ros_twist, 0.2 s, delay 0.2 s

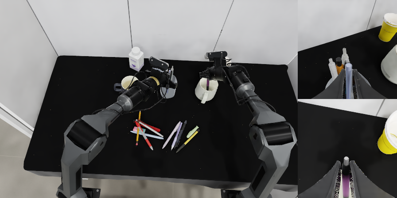R 522 -213 114, 60 12 -79, 19 -98 -1, 10. L 484 -27 146, 70 -50 -51, -52 -84 11, 7. Camera -48 51 900, 48 0 -88, 2 -100 1

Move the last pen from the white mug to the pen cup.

right_twist: {linear: {x: 0.001, y: 0.000, z: 0.003}, angular: {x: 0.00, y: -0.01, z: 0.00}}
right_gripper: {position: 0.000}
left_twist: {linear: {x: 0.000, y: 0.000, z: 0.000}, angular: {x: 0.02, y: 0.02, z: -0.02}}
left_gripper: {position: 0.021}
